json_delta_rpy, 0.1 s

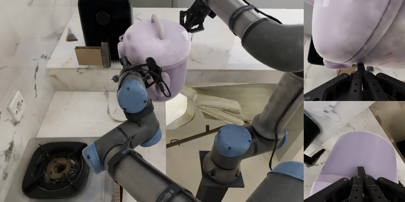R 173 -710 211, 58 33 -75, -71 66 -25, 0. L 372 -497 199, 11 -90 -42, -39 35 -85, 0. Camera 279 197 761, 1 -69 -73, -100 -2 0

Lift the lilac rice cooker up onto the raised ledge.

{"right": {"position": {"x": -2.0, "y": -2.4, "z": 0.0}, "grip": 0.01}, "left": {"position": {"x": -1.7, "y": -2.0, "z": 0.1}}}
